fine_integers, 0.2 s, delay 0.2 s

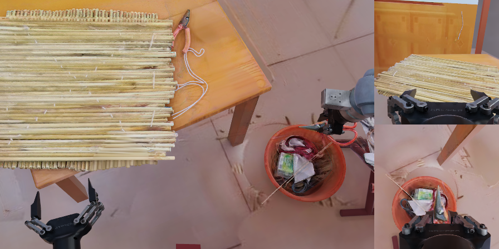R 385 -460 365, 20 2 -98, 86 -49 16, 28. L 422 201 583, 95 -16 -26, -15 -99 3, 104. Camera 124 53 1385, 37 -16 -92, -39 -92 0
38511,-45951,36479,26284,15367,2742,2847,42217,20148,58277,23945,-1506,18363,10360

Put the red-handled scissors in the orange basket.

35563,-46438,32554,25375,17485,2821,0,42217,20148,58277,23945,-1506,18363,10360
